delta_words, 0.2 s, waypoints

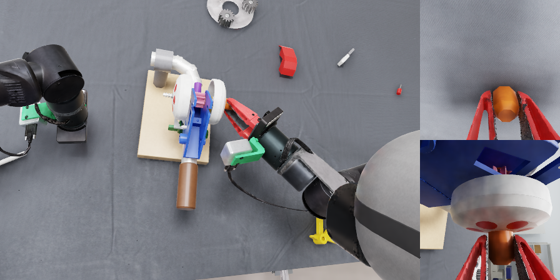R 169 515 256, -65 19 73, 1 -97 26, 20. L -124 682 246, 0 100 0, -11 0 99, 19. Camera 700, 22 92 33, 97 -24 0

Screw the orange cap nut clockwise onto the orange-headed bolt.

R left 2 up 1 near 2 ccw 1 close 20 L right 2 up 16 ccw 1 tipright 1 close 19
